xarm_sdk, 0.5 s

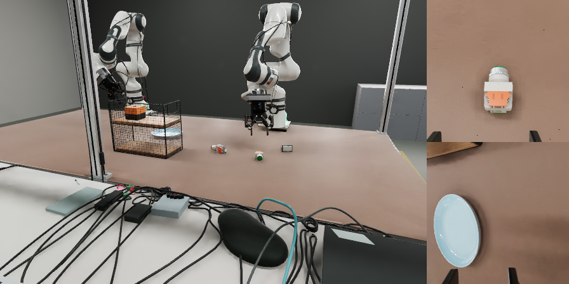R 378 -337 201, 2 65 -76, -2 -76 -65, 45. L 477 536 97, 60 22 -77, 32 -95 -1, 74. Camera 1808 819 468, -89 -35 -29, -36 93 0
right.set_servo_cartesian([377.7, -337.3, 200.5, -139.4, -0.1, -2.0])
right.set_gripper_position(428)
left.set_servo_cartesian([476.7, 535.6, 97.0, -179.0, -39.4, 18.2])
left.set_gripper_position(705)

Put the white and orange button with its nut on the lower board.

right.set_gripper_position(426)
left.set_servo_cartesian([518.1, 542.1, 59.1, -180.2, -40.1, 17.8])
left.set_gripper_position(706)
